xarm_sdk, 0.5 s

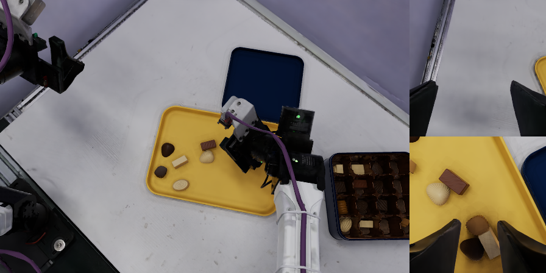R 428 81 48, -6 75 -66, 100 8 -1, 43. L 293 421 223, 84 17 -51, 20 -98 0, 86. Camera 247 -6 762, 19 20 -96, 68 -73 -2
right.set_servo_cartesian([427.5, 81.4, 47.7, -179.4, -48.6, 93.9])
right.set_gripper_position(422)
left.set_servo_cartesian([292.7, 421.0, 222.9, 179.8, -59.1, 12.0])
left.set_gripper_position(849)

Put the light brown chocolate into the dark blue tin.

right.set_servo_cartesian([425.2, 83.0, 30.5, -178.6, -49.0, 93.8])
right.set_gripper_position(429)
left.set_servo_cartesian([292.7, 420.9, 222.9, 179.8, -59.1, 11.9])
left.set_gripper_position(850)
